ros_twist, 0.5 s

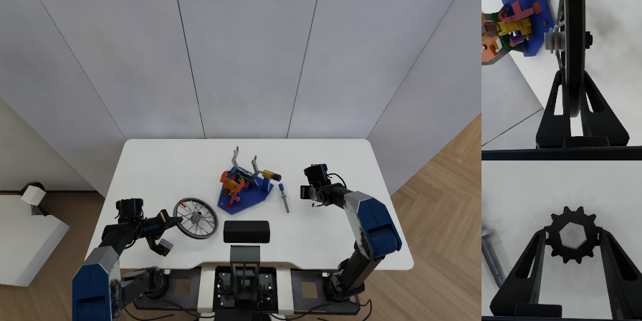R 330 -257 57, 49 -2 -87, -4 -100 0, 47. L 183 238 105, 43 -66 -61, -31 53 -79, 12. Camera -139 4 951, 57 2 -82, 2 -100 -1

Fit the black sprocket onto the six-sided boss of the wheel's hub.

right_twist: {linear: {x: -0.045, y: 0.127, z: 0.034}, angular: {x: 0.18, y: 0.08, z: 0.07}}
right_gripper: {position: 0.002}
left_twist: {linear: {x: 0.000, y: 0.000, z: 0.000}, angular: {x: 0.00, y: 0.00, z: 0.00}}
left_gripper: {position: 0.000}
